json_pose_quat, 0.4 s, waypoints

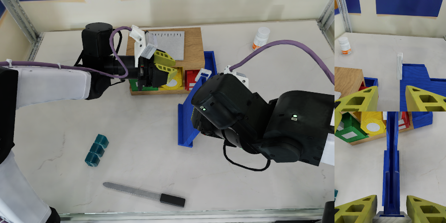R 234 -57 172, 64 24 -73, -6 -93 -35, 28. L 369 18 185, 10 -98 -17, -99 -11 3, 27. Camera -41 14 619, 54 4 -84, -1 -100 -5
{"right": {"position": [0.234, -0.057, 0.172], "rotation": [0.160, -0.926, 0.089, -0.332], "gripper": 0.028}, "left": {"position": [0.369, 0.018, 0.185], "rotation": [0.441, 0.576, -0.501, 0.472], "gripper": 0.027}}

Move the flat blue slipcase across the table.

{"right": {"position": [0.239, -0.131, 0.174], "rotation": [0.018, -0.921, 0.179, -0.346], "gripper": 0.000}, "left": {"position": [0.360, 0.022, 0.182], "rotation": [0.464, 0.571, -0.504, 0.453]}}
